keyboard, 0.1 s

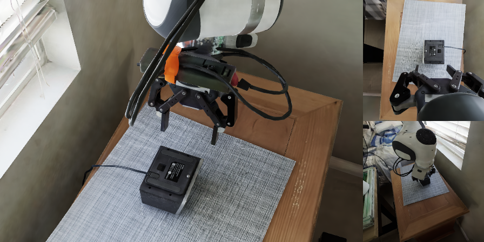R 13 646 455, -10 92 -38, -94 4 34, 87. Camera 748, 0 80 60, 100 0 0

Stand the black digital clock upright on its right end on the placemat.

> d1 f9 w3 k3 j1
